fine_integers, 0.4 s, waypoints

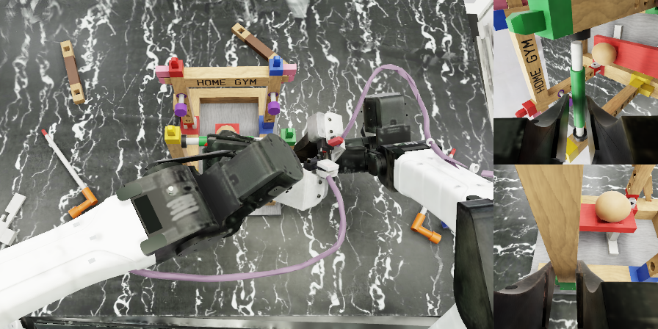R 313 -84 99, -7 98 -17, 100 8 2, 20. L 301 -3 225, 69 -21 -69, -71 -3 -71, 14. Camera 61 -27 803, 34 0 -94, 4 -100 2
31305,-8447,9859,-12652,-13942,-10892,2003,30104,-302,22501,-17653,18698,-9543,1352

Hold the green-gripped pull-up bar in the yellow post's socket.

31307,-8460,9860,-12655,-13940,-10890,783,29903,-196,22714,-17437,19039,-9755,0
